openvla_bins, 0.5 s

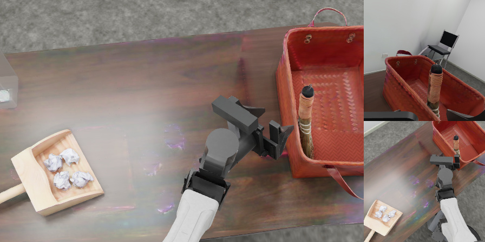R 199 1 924, 71 -62 32, 67 48 -56, 74. Camera 1050, 0 -39 -92

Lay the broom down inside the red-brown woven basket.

130 130 127 131 129 132 253
